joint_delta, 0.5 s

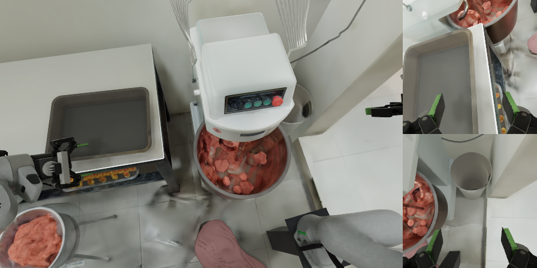R joints -7 -53 -28 -150 -9 128 -23, 351 -691 159, 51 1 -86, -2 -100 -2, 88. L joints -23 -34 14 -147 -37 131 116, 431 301 135, 24 -63 -74, -91 13 -40, 88. Camera 126 2 866, 37 -10 -92, -26 -97 0

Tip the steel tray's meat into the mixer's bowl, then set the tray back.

L502500500500502500500499
